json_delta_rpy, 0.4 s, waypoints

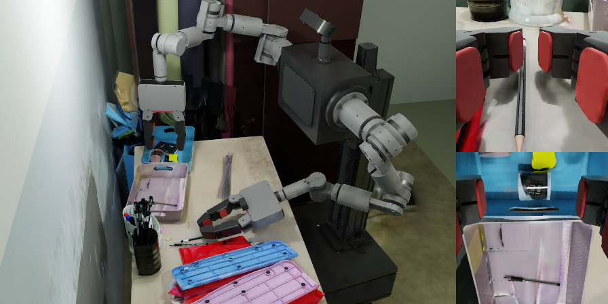R 524 -284 126, 0 0 -100, -92 38 0, 106. L 509 150 35, 95 -8 -29, -10 -99 -5, 27. Camera 874 1408 1261, -29 -77 -56, -94 35 0

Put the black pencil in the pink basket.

{"right": {"position": {"x": 0.2, "y": -0.1, "z": 0.0}, "rotation": {"roll": 0.0, "pitch": 0.0, "yaw": -0.1}}, "left": {"position": {"x": 0.8, "y": -0.3, "z": -11.4}, "rotation": {"roll": 0.1, "pitch": 0.0, "yaw": 0.1}, "grip": 0.32}}
